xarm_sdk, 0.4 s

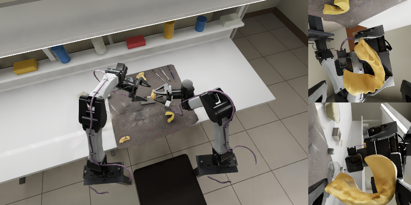R 362 -3 159, 3 100 -1, 2 1 100, 75. L 368 43 182, -22 -89 -40, 93 -31 17, 81. Camera -122 27 980, 47 -2 -88, -8 -100 -2
right.set_servo_cartesian([362.5, -2.9, 159.2, 90.5, -1.0, 178.0])
right.set_gripper_position(707)
left.set_servo_cartesian([367.6, 43.5, 181.6, 156.7, 64.2, 50.3])
left.set_gripper_position(766)

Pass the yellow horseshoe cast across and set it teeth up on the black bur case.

right.set_gripper_position(661)
left.set_servo_cartesian([364.2, 26.1, 175.2, 156.8, 64.1, 50.8])
left.set_gripper_position(751)
